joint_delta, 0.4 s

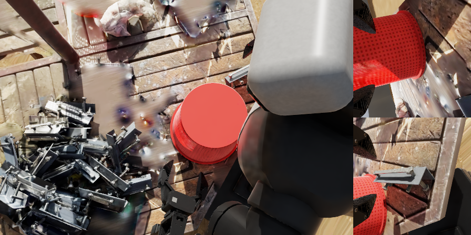R joints 56 -21 -14 -120 -162 -4 -48, 137 -246 87, 32 52 -79, -85 53 0, 67. L joints 42 21 11 -98 165 41 58, 153 149 130, 25 -83 -49, 95 13 27, 92. Camera 160 203 1162, 9 -16 -98, -86 -51 0

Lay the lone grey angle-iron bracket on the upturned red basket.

R477496516548508524512499
